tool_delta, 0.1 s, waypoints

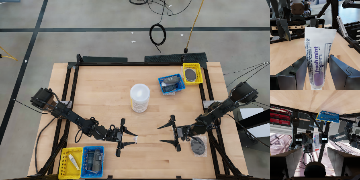R 131 870 133, -99 11 -11, 13 18 -97, 57. L -2 851 107, 98 17 -11, -13 13 -98, 29. Camera 1011, 0 91 41, 100 0 0

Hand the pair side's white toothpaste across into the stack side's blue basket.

R523515442466522455523 L470549443466458541471
